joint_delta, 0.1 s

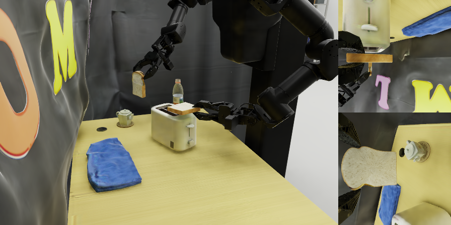R joints 22 -89 26 -129 111 2 23, 382 -267 266, 71 30 -64, -39 92 0, 89. L joints 47 12 -2 -102 69 27 -45, 191 57 197, 72 -69 -4, 0 -6 100, 19. Camera 613 1130 618, -26 -90 -36, -96 28 0

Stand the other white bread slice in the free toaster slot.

R500500500500500500500498 L437586489394479535624498
